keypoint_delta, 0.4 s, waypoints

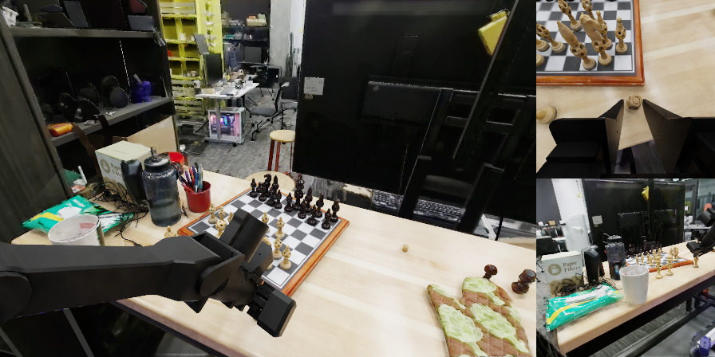R -4 454 340, 34 82 46, 80 0 -60, 27. Camera 524, 2 48 88, 100 -4 0

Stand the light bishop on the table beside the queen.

R469430571522507482506508465
